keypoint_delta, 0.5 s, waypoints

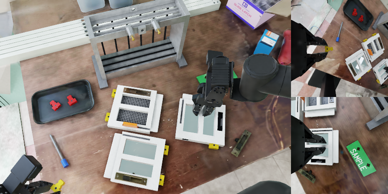R 202 761 323, -1 100 0, 98 1 -17, 16. L -268 714 56, 27 93 25, 77 -5 -63, 29. Camera 783, 0 89 45, 100 0 0

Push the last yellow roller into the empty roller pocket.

R500500500516500498485500503 L679476542508486530550489487
